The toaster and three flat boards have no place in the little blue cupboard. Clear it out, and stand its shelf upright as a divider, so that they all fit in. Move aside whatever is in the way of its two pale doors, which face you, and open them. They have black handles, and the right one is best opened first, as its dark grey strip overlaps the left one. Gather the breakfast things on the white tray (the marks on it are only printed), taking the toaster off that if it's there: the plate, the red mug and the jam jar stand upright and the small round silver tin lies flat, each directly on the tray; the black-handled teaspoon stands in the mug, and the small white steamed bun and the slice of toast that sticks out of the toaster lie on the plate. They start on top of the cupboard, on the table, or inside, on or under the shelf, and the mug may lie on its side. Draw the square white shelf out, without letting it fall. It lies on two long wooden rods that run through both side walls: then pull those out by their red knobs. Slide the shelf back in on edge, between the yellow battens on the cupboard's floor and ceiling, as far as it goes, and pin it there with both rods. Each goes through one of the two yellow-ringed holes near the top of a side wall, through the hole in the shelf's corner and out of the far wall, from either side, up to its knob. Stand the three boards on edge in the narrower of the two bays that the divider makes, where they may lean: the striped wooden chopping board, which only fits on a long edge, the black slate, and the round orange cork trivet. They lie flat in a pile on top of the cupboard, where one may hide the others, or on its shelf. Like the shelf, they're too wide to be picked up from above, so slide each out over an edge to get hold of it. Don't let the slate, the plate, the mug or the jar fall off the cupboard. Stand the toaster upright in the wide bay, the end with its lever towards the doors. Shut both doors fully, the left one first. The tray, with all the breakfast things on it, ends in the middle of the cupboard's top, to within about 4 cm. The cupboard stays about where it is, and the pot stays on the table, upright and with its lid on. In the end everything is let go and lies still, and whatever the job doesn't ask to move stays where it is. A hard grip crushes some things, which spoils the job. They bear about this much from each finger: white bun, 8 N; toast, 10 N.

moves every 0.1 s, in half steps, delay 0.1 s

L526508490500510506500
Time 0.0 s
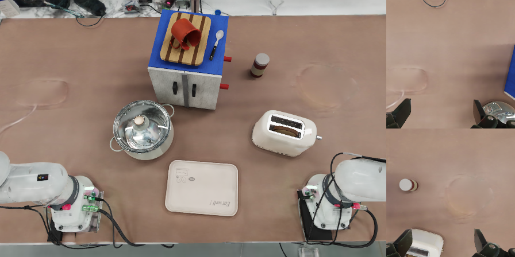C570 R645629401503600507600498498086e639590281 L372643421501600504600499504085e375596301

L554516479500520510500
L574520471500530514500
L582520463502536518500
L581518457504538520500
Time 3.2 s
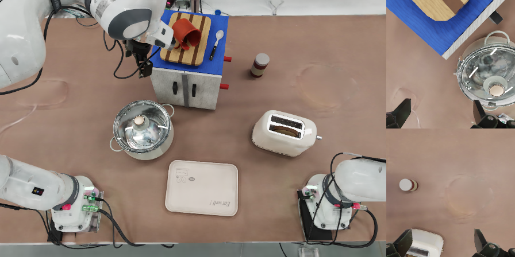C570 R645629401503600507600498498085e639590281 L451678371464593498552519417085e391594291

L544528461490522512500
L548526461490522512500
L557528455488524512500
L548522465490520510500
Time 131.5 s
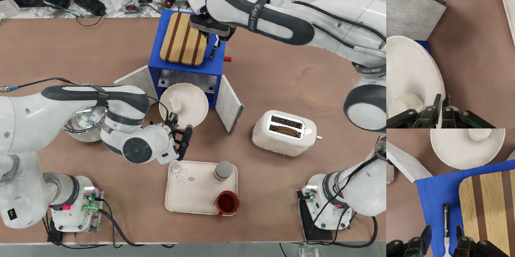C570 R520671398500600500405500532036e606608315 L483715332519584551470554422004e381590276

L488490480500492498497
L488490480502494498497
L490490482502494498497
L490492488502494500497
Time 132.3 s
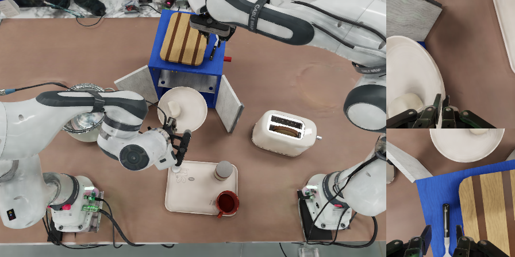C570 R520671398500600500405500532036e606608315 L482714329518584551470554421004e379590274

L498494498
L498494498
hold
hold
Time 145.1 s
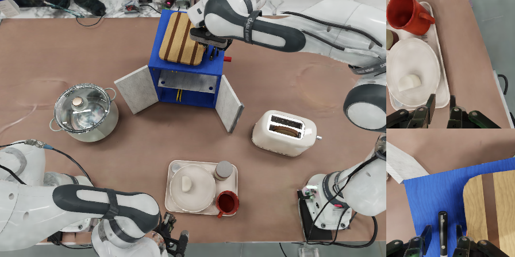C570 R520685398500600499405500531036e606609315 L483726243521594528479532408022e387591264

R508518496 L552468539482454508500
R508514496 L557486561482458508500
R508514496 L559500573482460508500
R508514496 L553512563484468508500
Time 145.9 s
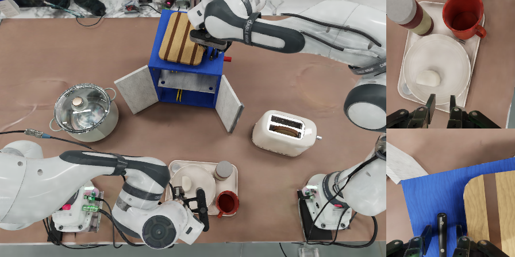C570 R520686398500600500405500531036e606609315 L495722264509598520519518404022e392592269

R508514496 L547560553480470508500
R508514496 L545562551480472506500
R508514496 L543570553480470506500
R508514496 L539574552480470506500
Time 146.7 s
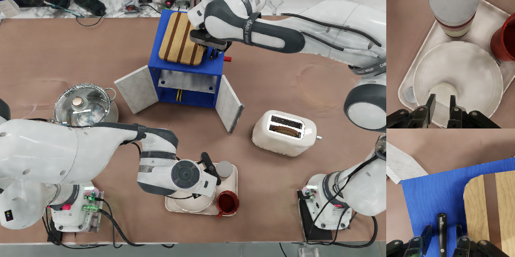C570 R520686398500600500405500531036e606609315 L500736283502600508547506412022e406596278

R508514496 L530546516488484502500
R508514496 L528544516490486502500
R508514496 L526542514492488502500
R508514496 L526538510492490502500
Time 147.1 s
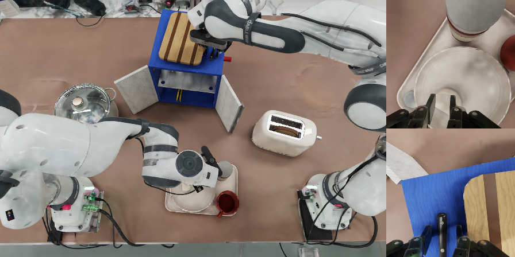C570 R520686398500600500405500531036e606609315 L501739287501600505553504415022e409597280

R508514496 L526536506492492502500
R508514496 L526536506492492502500
R508514496 L524536506492492502500
R508514496 L524536506492492502500
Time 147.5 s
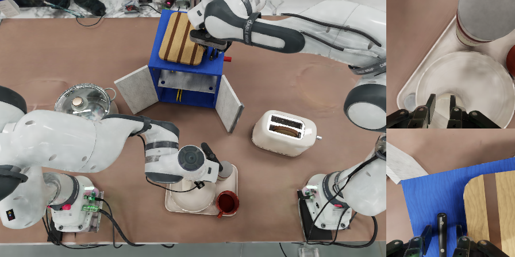C570 R520686398500600500405500531036e606609315 L501741289500600503557502418022e411598281

R508514496 L522532502494496500500
R508514496 L522528496494498500500
R508514496 L520526492
R508514496 L520524492
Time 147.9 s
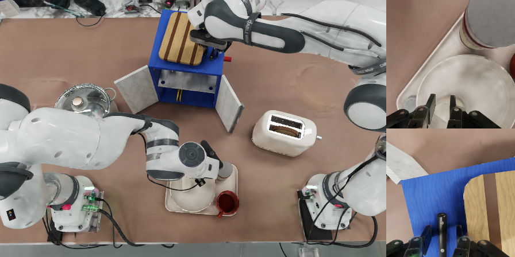C570 R520686398500600500405500531036e606609315 L502742290500600502558502419022e412599282

R508514496 L518524492
R508514496 L518524492
R508514496 L516522492
R508514496 L514518494
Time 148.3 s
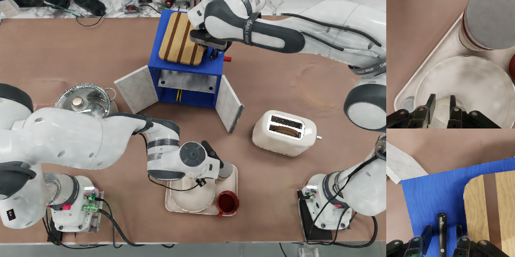C570 R520686398500600500405500531036e606609315 L503744290500600501559501419022e414600283

R508514496 L510510496
R508514496 L504502496
R508514496 L500496498
R508514496 L496492498
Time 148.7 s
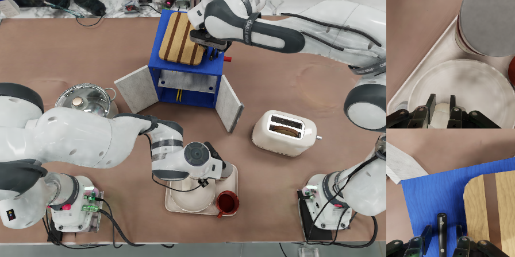C570 R520686398500600500405500531036e606609315 L505746289500600500558500419022e416602284

R508514496 L494492500
R508514496 L494492502
R508514496 L494492502
R508514496 L494492502
R508514496 L494492502
R508514496 L494492502
R508514496 L494494502
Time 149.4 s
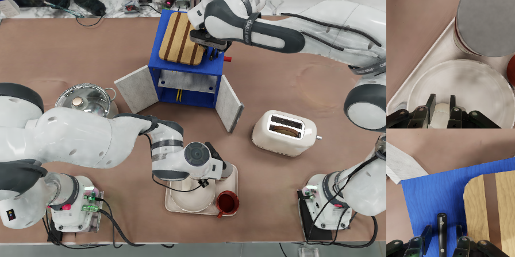C570 R520686398500600500405500531036e606609315 L505745289500600500558500419022e416602284

R508514496 L492496500
R508514496 L490498500
R508514496 L490500498
R508514496 L492500500
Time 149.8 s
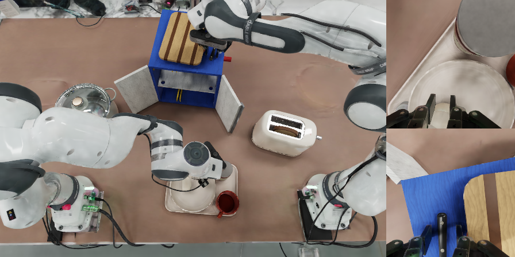C570 R520686398500600500405500531036e606609315 L504745289500600500558500419022e416601284

R508514496 L496500500
R508514496
R508514496
R508510496
R508508496
R508506496
R508502496
R508500496
R508498496
R508498496502500500464
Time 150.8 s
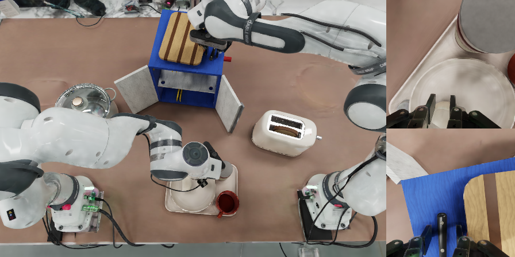C570 R520686398500600500405500531036e606609315 L504745289500600500558500419022e415601284

R508498496502500500464
R508498496502500500465
R514500494500502498478
R516500494500502498487
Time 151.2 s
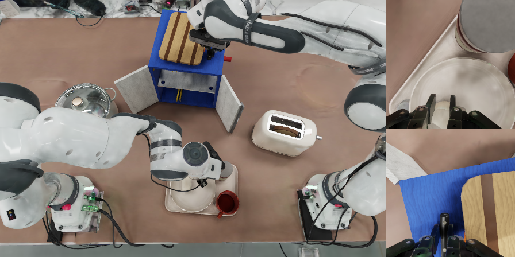C570 R519685398499600500405499531013e606608315 L504745289500600500558500419022e415601284

R516500494500502498487
R514500494500502498487
R510500494
R506500496
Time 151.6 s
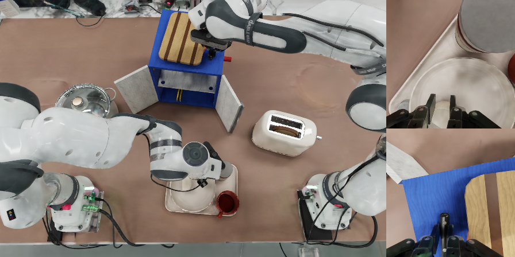C570 R521685398499600500405499531013e607608315 L504745289500600500558500419022e415601284

hold
hold
hold
hold
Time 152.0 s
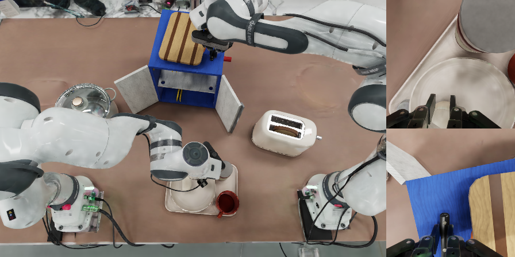C570 R521685397500600500405500532013e607607314 L504745289500600500558500419022e415601284

R496478502
R496454502
R496432502
R496414502
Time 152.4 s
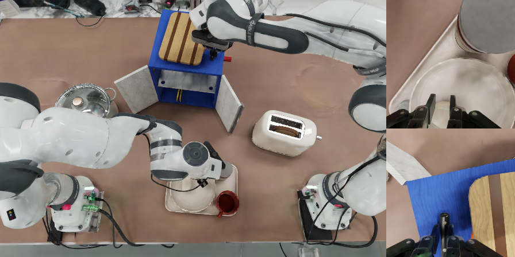C570 R522683397500600500405500532013e608607314 L504745289500600500558500419022e415601284

R494428504
R492452506
R492474506
R492488506
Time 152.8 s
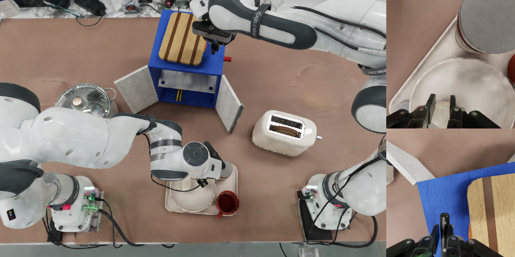C570 R522675397500600501405500532013e608606313 L504745289500600500558500419022e415601284

R492490506
R492490508
R490490508
R490494508
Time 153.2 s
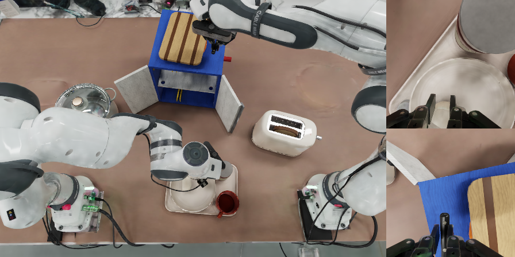C570 R522674397500600500405500532013e608606313 L504745289500600500558500419022e415601284

R490500506
R494504504
R496504502
hold
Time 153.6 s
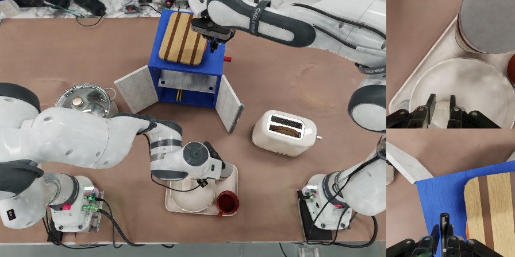C570 R521674398500600500405500532013e607607314 L504745289500600500558500419022e415601284

hold
R502496498
R502496498
R502498498
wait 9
L500516498
L498530498
L498546498
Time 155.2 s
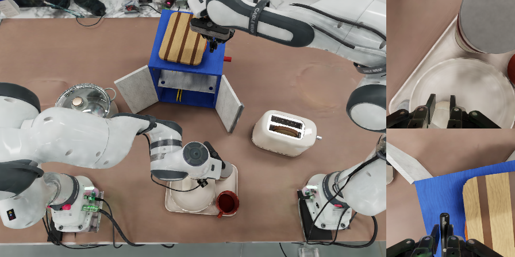C570 R520674398500600500405500532013e607608315 L504745289500600500558500419022e416601284

L498556498
L502562498
L504564502
L502556502
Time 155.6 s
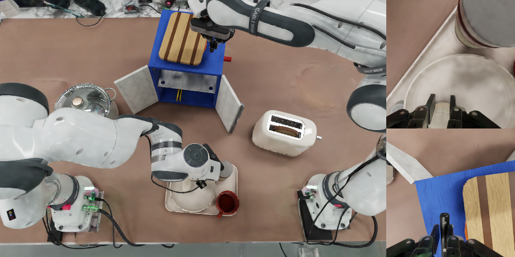C570 R521674398500600500405500532013e607608315 L502752288498600498558499419022e419604285

L500544502
L496530498506498496500
L494518496506498496500
L490510494506500496500
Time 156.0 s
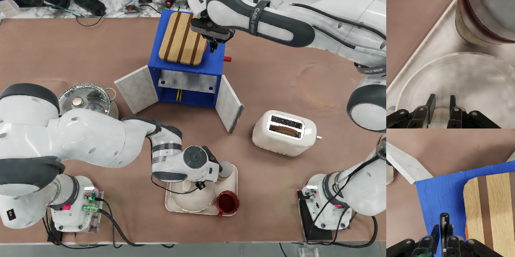C570 R521674397500600500405500532013e607608314 L502756287498600498558499419022e422606286

L488508494506500496500
L484506494506500496500
L482504494506500496500
L482502494506500494500
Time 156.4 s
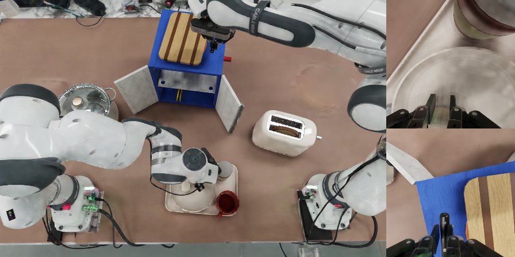C570 R521674397500600500405500532013e607607314 L500757285497600498558500419022e422606286

L480500494506500494500
L480498492506500494500
L478496492506500494500
L478492492506500494500
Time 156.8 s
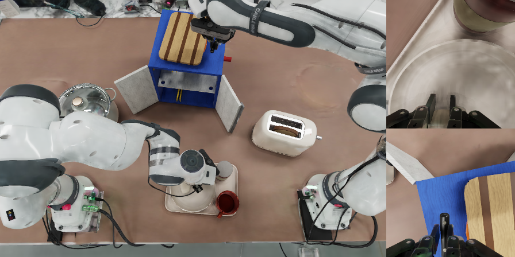C570 R521674397500600500405500532013e607607314 L499759284498600497558499419022e422606286

L474490490506500496500
L472490488506500496500
L472490488506500496500
L478492490506500494500
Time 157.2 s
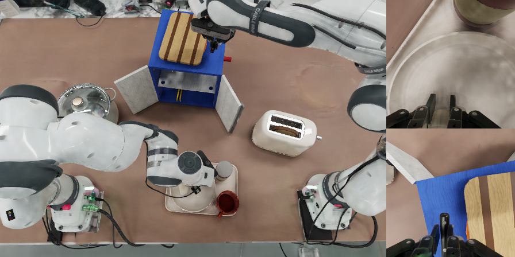C570 R521674397500600500405500532013e607607314 L497759283497600497558499418022e422605285

L482492494506498494500
L486492498506498494500
L488492500506500496500
L490490500506500496500
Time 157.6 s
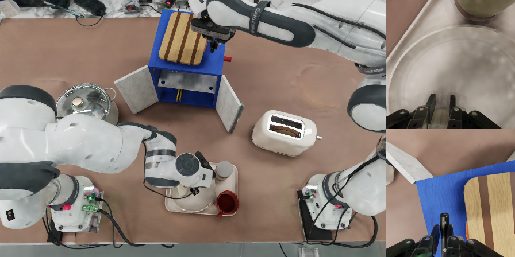C570 R521674398500600500405500532013e607607314 L496759282498600498558499419022e421604284

L490490500506500496500
L490492500506500496500
L492492502
L496494504
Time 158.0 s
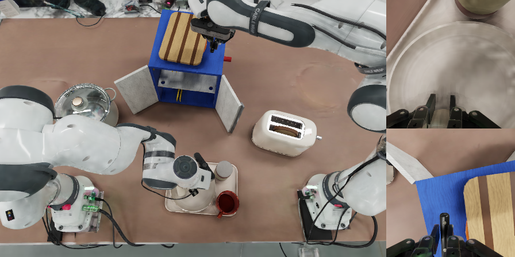C570 R521674397500600500405500532013e607607314 L495758282499600500558500419022e420604284

L500496506
L502500504
L502502502
L502504500
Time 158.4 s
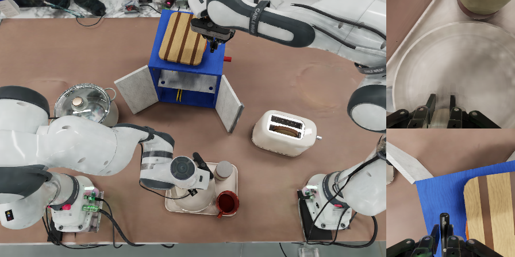C570 R521674398500600500405500532013e607607314 L494757282500600501558501419022e419603283

L502504498
L502504498
L502504498
L502504498
L502504500
L502504500
L502504500
L502504500
L502504500
L502504500
L502504500
L502504500
R496498470496498498490 L508492504
R493496440492498496490 L516480508
R491494410488496496490 L522468512
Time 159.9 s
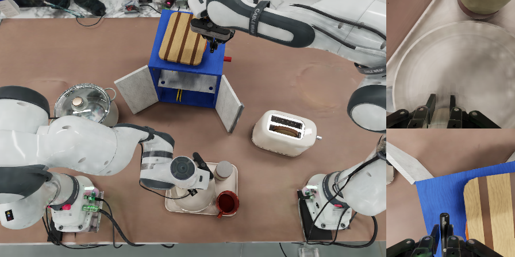C570 R520674396500600500405500531013e607607313 L495757282500600501558501419022e419603283

R495492416488498496490 L518468512
R497490408486500496490 L506444514
R497490400484504496490 L492422512
R495490390482504496490 L484398512498498502500
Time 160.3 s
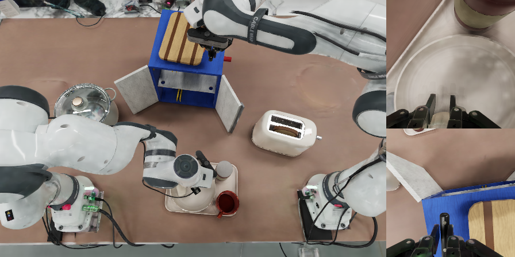C570 R519674385504600496404505527013e607605310 L498753284500600501559501419022e417602283

R495492408486504498490 L480404508
R495490404486504498490 L460408518500498500500
R495490400484504498490 L438418527500494500500
R493490390482504496490 L418422535500492500500
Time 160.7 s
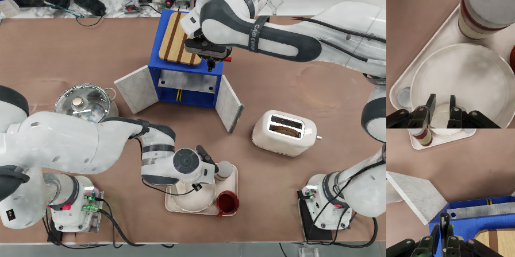C570 R518673373506599491404508525013e608603306 L497742287501600502561501421022e409597281

R495492408484504498490 L424436529498494500500
R495492406482504496490 L422434531500494500500
R497494400480504496490 L420432533500492500500
R497494392478504496490 L416428537500490500500
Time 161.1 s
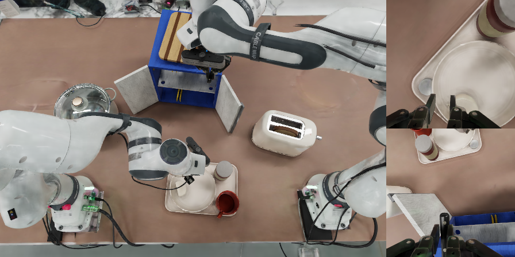C570 R517673361508599485403512523013e609601303 L489735292502600503565501424022e398593277

R497494410482504498490 L428438529500494498500
R501494406482502496490 L426434531500494498500
R503496400480502496490 L422432531500492498500
R503498390476502496490 L416428535500490498500
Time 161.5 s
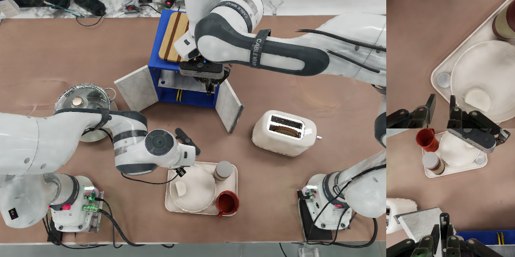C570 R516673349511597478403515520013e610600301 L481728298502600505569502427022e387591274

R503496410480504496490 L428438527500494498500
R505498408478502496490 L426438529500494498500
R507500402474502496490 L424436529500492496500
R507502392472500496490 L418432533498490496500
